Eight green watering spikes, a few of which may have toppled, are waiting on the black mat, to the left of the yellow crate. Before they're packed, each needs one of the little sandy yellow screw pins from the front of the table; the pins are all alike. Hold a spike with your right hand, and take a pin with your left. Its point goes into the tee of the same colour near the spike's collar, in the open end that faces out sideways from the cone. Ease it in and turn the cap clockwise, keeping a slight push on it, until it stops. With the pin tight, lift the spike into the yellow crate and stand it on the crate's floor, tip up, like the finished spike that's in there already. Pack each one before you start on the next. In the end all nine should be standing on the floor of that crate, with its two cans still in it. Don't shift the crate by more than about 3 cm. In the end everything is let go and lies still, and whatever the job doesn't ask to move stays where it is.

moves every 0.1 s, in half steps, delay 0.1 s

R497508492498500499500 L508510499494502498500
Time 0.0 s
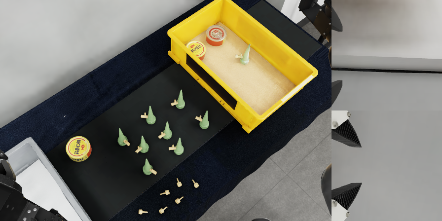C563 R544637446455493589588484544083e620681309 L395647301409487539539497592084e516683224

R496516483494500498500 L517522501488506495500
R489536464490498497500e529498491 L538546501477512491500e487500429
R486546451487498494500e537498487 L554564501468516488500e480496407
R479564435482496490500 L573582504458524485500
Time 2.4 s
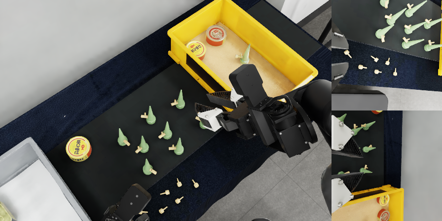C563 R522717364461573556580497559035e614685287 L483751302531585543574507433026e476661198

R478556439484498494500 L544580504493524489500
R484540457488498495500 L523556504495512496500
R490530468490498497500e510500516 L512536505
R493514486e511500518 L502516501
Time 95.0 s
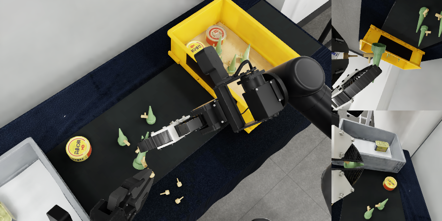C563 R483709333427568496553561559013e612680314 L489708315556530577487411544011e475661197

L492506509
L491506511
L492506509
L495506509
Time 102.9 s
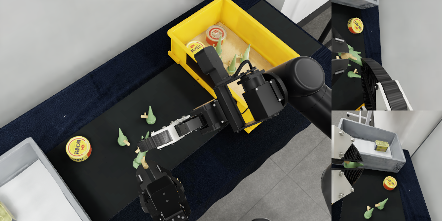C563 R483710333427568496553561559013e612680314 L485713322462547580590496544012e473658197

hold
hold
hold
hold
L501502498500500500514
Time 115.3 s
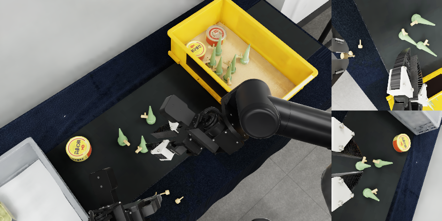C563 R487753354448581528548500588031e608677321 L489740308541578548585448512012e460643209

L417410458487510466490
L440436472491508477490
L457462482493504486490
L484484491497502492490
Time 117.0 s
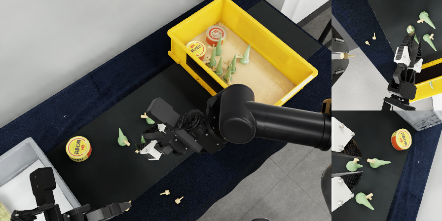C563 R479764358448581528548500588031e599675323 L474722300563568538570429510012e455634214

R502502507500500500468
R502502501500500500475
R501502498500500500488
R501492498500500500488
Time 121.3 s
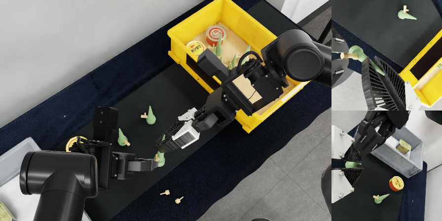C563 R493727339429568480522548585013e627664337 L490731329554579529584453473012e461640240

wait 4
L500502500500500500517
L500502500500500500517
L500500500500500500514
L500500500500500500506
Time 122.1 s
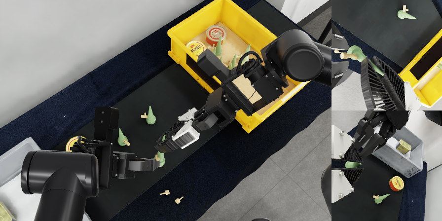C563 R493727339429568480522548585013e627664337 L490731329554579529584453472026e461640240

L500500500504498498500
L500498500511494496500
L497500497522488493500
L500498497530482489500
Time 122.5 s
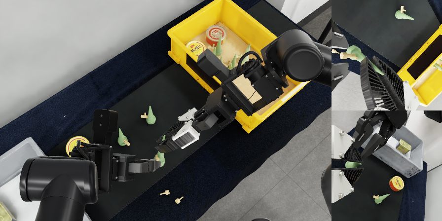C563 R493727339429568480522548585013e627664337 L490731330554576535584453472027e461642236

L502502491534480487500
L504500493536480486500
L504500493536480486500
L502500494534480487500
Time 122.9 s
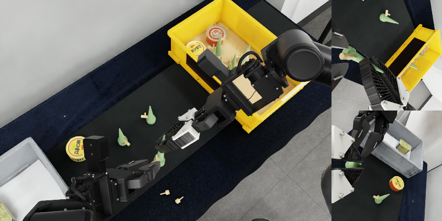C563 R493727339429568480522548585013e627664337 L490730330553557563584453472027e462648219

L501504493523486491500
L498506493514490493500
L496498499508494497500
L496500499
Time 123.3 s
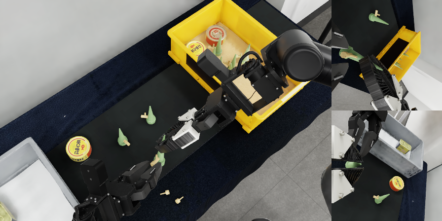C563 R493727339429568480522548585013e627664337 L490731329551546573583452472027e465652213

L494498500
L496496502
L499496502
L499496502
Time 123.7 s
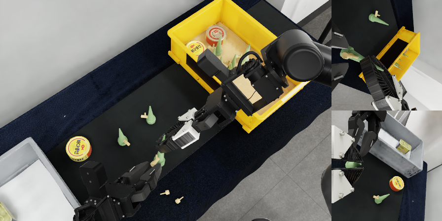C563 R493727339429568480522548585013e627664337 L490731329551546573583452472027e465653212

L497498500
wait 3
L500502500500500500494
L503506503500500500494
L503508505500500500482
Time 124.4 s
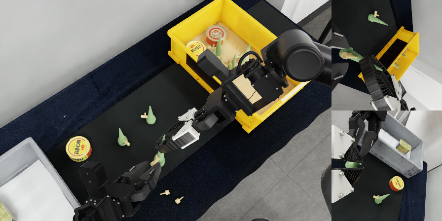C563 R493727339429568480522548585013e627664337 L490731329550545574584453472023e465653212

L506506505500502500485
L504504501499502502490
L501502498
hold
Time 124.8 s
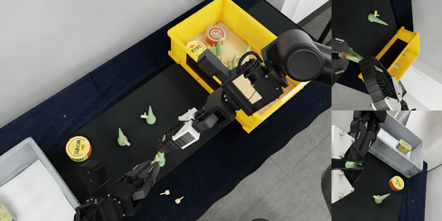C563 R493728339429568480522548585013e627664337 L490731330550546573583453472012e465653213

hold
L503504503522520532504
L503504503545540565500
L504504501553548577500
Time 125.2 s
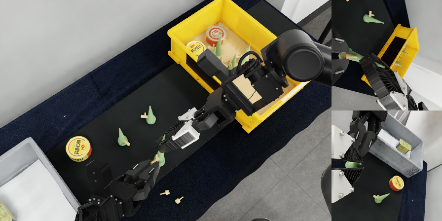C563 R493728340429568481522547585013e627664337 L490731330550546573586479454012e466654214

L503502500553548577500
L500502500553546577500
L500502500553546577500e509512526
L499502502553548577500e505506531
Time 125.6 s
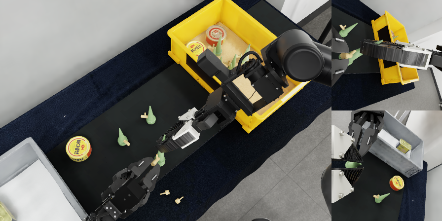C563 R494728339429568481522547585013e627664337 L491732329550546574563539433012e466655217

L497500503553546577500
L496500502553546577500
L495498503553548577500
L498500506552548578500
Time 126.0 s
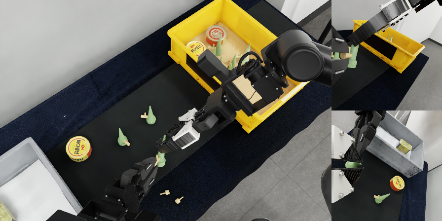C563 R494728339429568480522548585013e627665337 L491732329551544574496587451012e465653221

L498500506552546578500
L497498503554546578500
L497496500554548578500
L499496502553548579500
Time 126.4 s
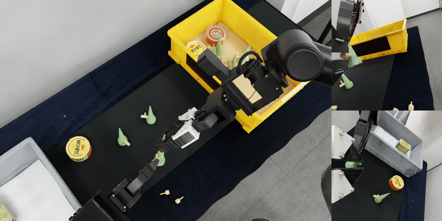C563 R493728340429568481522548585013e627664337 L490733330551544574437577497012e463650219

L500498503554546578500
L500498503553546577500e506508481
R503502497 L500500500500500500500
L500500500500500500500
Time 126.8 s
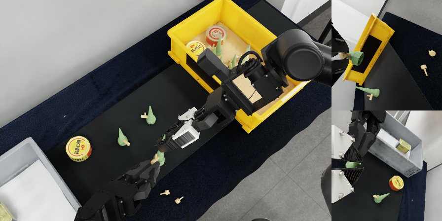C563 R493728339429568480522548585013e627664337 L490733330551545574416544531012e463650216

L497498503513512519500
L500500500508506512500
hold
hold
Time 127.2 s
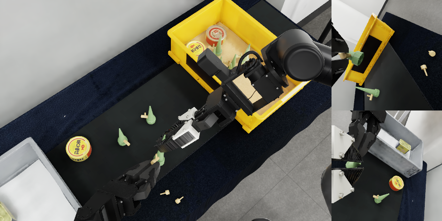C563 R493727339429568480522548585013e627664337 L490733330551545573415539535012e463650216

L499500502510508513500
L499500502521518528500
L500500500500500500500
L500500500500500500500
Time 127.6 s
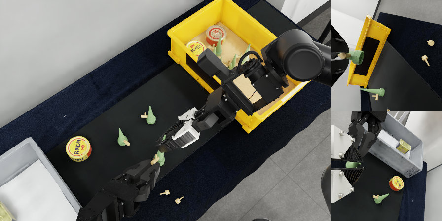C563 R494728339429568480522548585013e627664337 L490733330551545573414531540012e463651215

L499498502506504508500
L497498503505502504500
hold
hold
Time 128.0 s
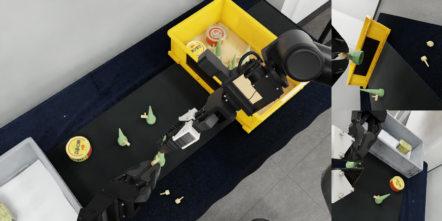C563 R494728339429568480522548585013e627664337 L490733330551545573414528543012e463651215

hold
L497498503500500500514
L499498504500500500514
L500498503500500500512
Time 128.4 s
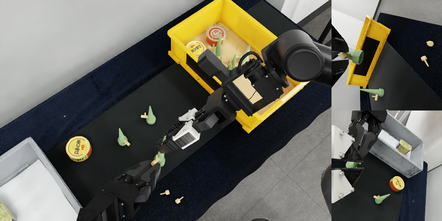C563 R493727338429567479521549585013e627664337 L490733330551545573414528543020e463651215

R499502507 L500498500500500500505
R501502508 L498498493
R500500506 L495496490
R500500506 L493496486493496499500
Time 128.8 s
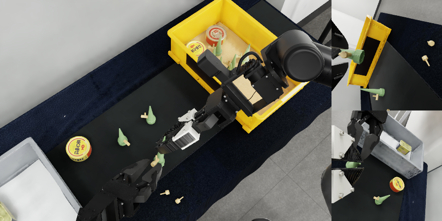C563 R493727339429567480521548585013e627664337 L489732329551545573414528543025e463650215

L495496485488492498500
R510498513501502498490 L499500486481488494500
R519496524503506497490 L502506486475482492500
R542492549505512491490 L506510492468476491500
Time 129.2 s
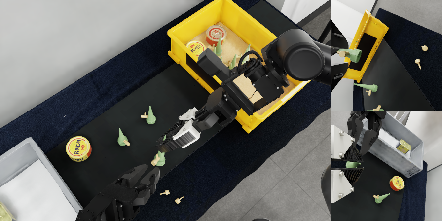C563 R494727340429568481523547585013e628664337 L488733327546552572412534532025e462648213

R559488563506516490490 L511516493464472490500
R575486585509522487490 L517518499461470488500
R586488594507524485490 L520522501461466488500
R589490596507526485490 L519522503461462490500
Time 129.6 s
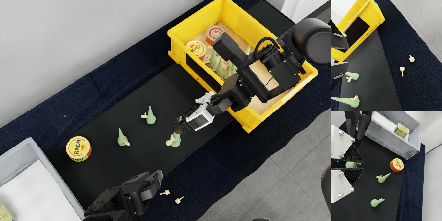C563 R506725354433574493537541583013e634661338 L490738325535568564411546500025e461647215

R589494602510526485490e541484495 L518524500462460492500
R589500596509526487490e538486493 L520526498464458493500
R589504596510526488490 L518528497464456493500
R590510598510528488490 L520528498467454496500
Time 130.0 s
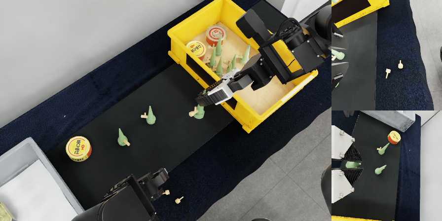C563 R523724374441580510555531577013e642657338 L492743325521583552420545461025e464651221

R589514596510528488490 L517528499469452497500
R590520595510528488490 L522530495470452498500
R591526596510528488490 L523528498473450501500
R593532598509528489490 L523530498475448502500
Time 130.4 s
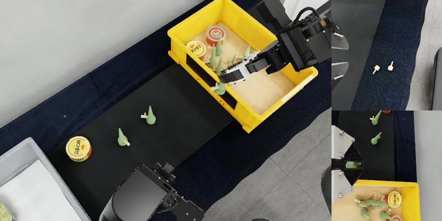C563 R540726394452583527571520567013e648654337 L494749324505593536441532426025e470658227

R591536596511528491490 L524528497476448503500
R590540595512526489490 L522530495478448507500
R587544590511526491490 L521530497479448509500e575548538
R574558576509522492490e493522484 L521532497482450511500e580544542
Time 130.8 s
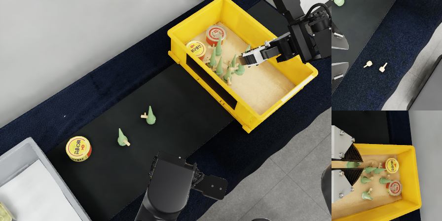C563 R559734416465583544585508552013e651655334 L498755324488598517477513404025e483668235

R560574559507518495490e487530481 L518536494484450513500
R533594529503512497490 L514540493485456511500
R522604514500506497490 L512542492488462511500
R505596497 L502540491489472509500
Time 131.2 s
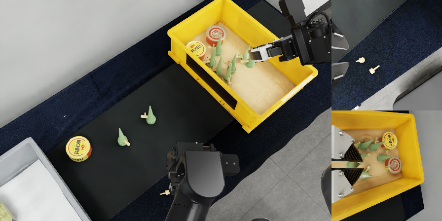C563 R567747425471582550589504545013e649659332 L501760324478597503505504400025e496673243

R504576498 L504540493492480506500
R498546499 L495532493496490505500
R500528497 L497526495
R499510502 L495516496
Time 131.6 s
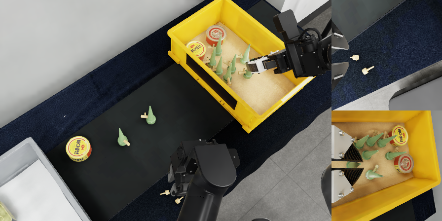C563 R568761425472582549589504544013e645662331 L500768323474596496517501401025e504674249

R500504500 L501506498e496496507
Le495496506
hold
hold
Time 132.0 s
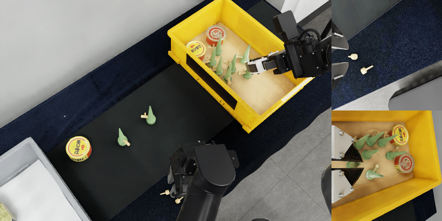C563 R568761425472582549590504544013e645662331 L501768323474596496517500401025e504674250

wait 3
R500504497
R501508498
R501510498
R504512498
R501510498
